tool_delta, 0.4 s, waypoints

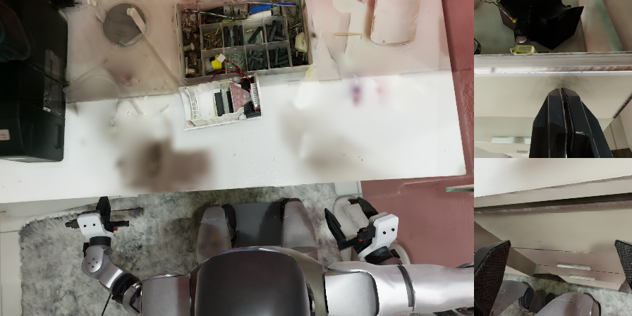R 191 715 -29, -39 46 80, 91 34 25, 81. L -386 829 -10, -15 42 90, 99 10 12, 0. Camera 703, -5 99 11, 100 5 0

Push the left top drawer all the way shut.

R500500500500500500501 L513501462497504502539
